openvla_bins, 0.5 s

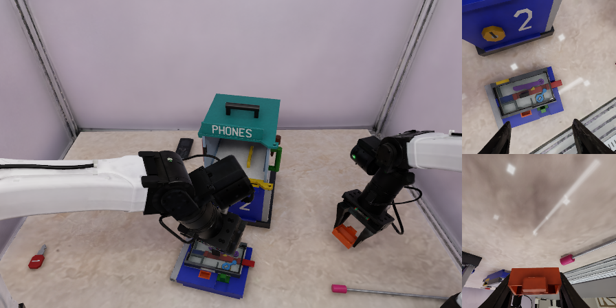R 272 185 691, -35 81 47, 55 58 -60, 50. L -19 167 602, 25 49 83, 88 24 -41, 68. Camera 664, 0 -76 -65

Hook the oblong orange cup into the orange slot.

95 124 97 116 109 150 26 147 122 104 147 154 138 187
